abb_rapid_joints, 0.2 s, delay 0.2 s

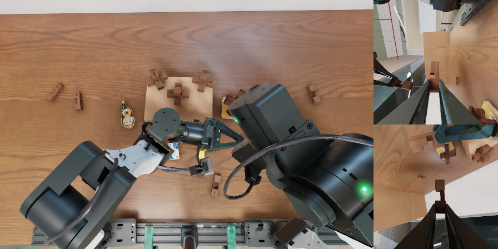R joints 38 76 84 -78 34 -108, 265 -169 299, 58 -28 -77, 61 77 17, 17. L joints -39 115 43 74 63 87, 237 -118 178, -18 -98 0, 0 0 -100, 17. Camera 145 4 705, 25 1 -97, 0 -100 -1
T_ROB_R: MoveAbsJ [37.9,75.7,83.6,-77.5,34.4,-108.1], vmax, fine, tool0;
T_ROB_R: g_MoveTo 17.5;
T_ROB_L: MoveAbsJ [-39.4,114.7,42.7,74.2,62.8,87.1], vmax, fine, tool0;
T_ROB_L: g_MoveTo 17.5;

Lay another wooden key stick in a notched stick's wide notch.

T_ROB_R: MoveAbsJ [42.8,74.1,68.1,-69.5,39.5,-106.8], vmax, fine, tool0;
T_ROB_R: g_MoveTo 0.0;
T_ROB_L: MoveAbsJ [-40.1,115.6,42.2,74.1,62.5,87.7], vmax, fine, tool0;
T_ROB_L: g_MoveTo 0.0;
